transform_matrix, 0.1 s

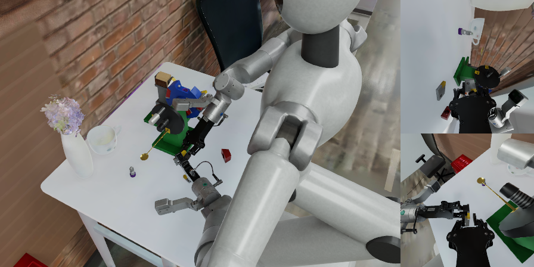R 316 86 96, 26 70 -67, 81 -54 -25, 24. L 318 118 85, 80 -54 -24, 32 6 94, 32. Camera -76 710 983, 32 -60 -73, -88 -47 0
right matrix: 0.532 0.805 0.263 0.316 0.474 -0.540 0.695 0.086 0.702 -0.245 -0.669 0.096; gripper: 0.024
left matrix: 0.500 0.325 0.803 0.318 0.837 0.058 -0.544 0.118 -0.223 0.944 -0.242 0.085; gripper: 0.032

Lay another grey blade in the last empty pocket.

right matrix: 0.532 0.805 0.261 0.317 0.472 -0.538 0.698 0.090 0.703 -0.248 -0.667 0.092; gripper: 0.022
left matrix: 0.500 0.324 0.803 0.317 0.837 0.058 -0.544 0.118 -0.223 0.944 -0.242 0.085; gripper: 0.000
